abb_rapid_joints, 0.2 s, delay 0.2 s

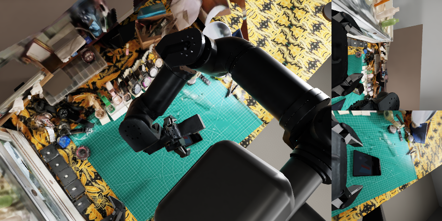R joints 111 -171 -60 -85 46 -71 57, 209 -109 69, -15 -38 -91, -93 37 0, 107. L joints 72 13 7 -150 10 3 -2, 248 224 276, 94 -17 -28, -17 -98 1, 107. Camera 176 6 1048, 14 -14 -98, -72 -70 0
T_ROB_R: MoveAbsJ [110.7,-170.7,-60.2,-84.7,45.5,-71.0,56.6], vmax, fine, tool0;
T_ROB_R: g_MoveTo 106.6;
T_ROB_L: MoveAbsJ [72.0,12.6,6.6,-149.7,9.8,3.3,-2.5], vmax, fine, tool0;
T_ROB_L: g_MoveTo 106.6;

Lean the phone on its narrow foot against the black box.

T_ROB_R: MoveAbsJ [114.3,-167.5,-60.4,-85.0,53.4,-70.9,53.2], vmax, fine, tool0;
T_ROB_R: g_MoveTo 106.2;
